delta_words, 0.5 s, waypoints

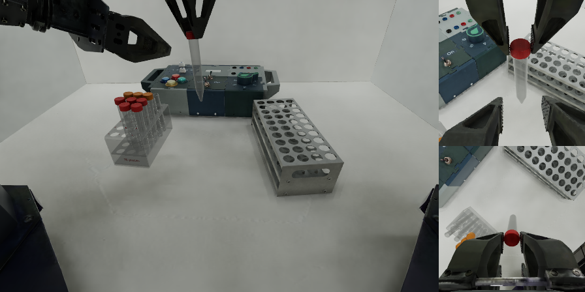R -45 64 398, 3 100 -3, 63 -5 -78, 20. L -96 80 355, 70 42 58, 64 0 -77, 31. Camera 313, -1 60 80, 100 2 0

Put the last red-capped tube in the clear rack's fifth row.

R left 6 up 13 near 2 tipaway 1 tipleft 2 close 13 L right 1 away 5 tipaway 0 open 1
